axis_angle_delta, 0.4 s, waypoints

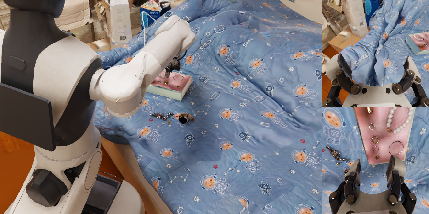R 563 -185 137, 8 15 -99, 99 -15 5, 63. L 456 230 216, 95 -17 -25, -17 -99 3, 126. Camera -601 -613 1041, 68 28 -67, 38 -93 0

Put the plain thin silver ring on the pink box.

right position: -0.5 0.1 2.9; rotation: 0.63 0.09 -0.77 12.0; gripper: 9.5
